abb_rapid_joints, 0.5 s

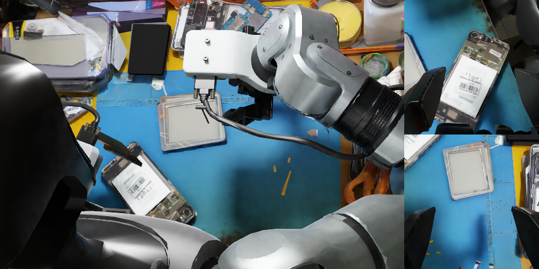R joints -55 -49 34 -25 16 55 67, 240 -40 103, -2 59 -81, 100 2 -1, 69. L joints -25 94 -43 -38 -30 3 -50, 116 96 73, -21 -65 -73, -95 30 1, 66. Camera 5 -201 729, 26 28 -92, 13 -96 -26
T_ROB_R: MoveAbsJ [-54.8,-49.2,34.1,-25.5,15.8,54.7,66.9], vmax, fine, tool0;
T_ROB_R: g_MoveTo 69.2;
T_ROB_L: MoveAbsJ [-25.2,93.5,-43.0,-38.2,-30.2,3.3,-50.2], vmax, fine, tool0;
T_ROB_L: g_MoveTo 66.2;

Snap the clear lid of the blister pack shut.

T_ROB_R: MoveAbsJ [-55.0,-49.1,33.8,-25.7,16.1,54.9,67.0], vmax, fine, tool0;
T_ROB_R: g_MoveTo 70.2;
T_ROB_L: g_MoveTo 65.7;
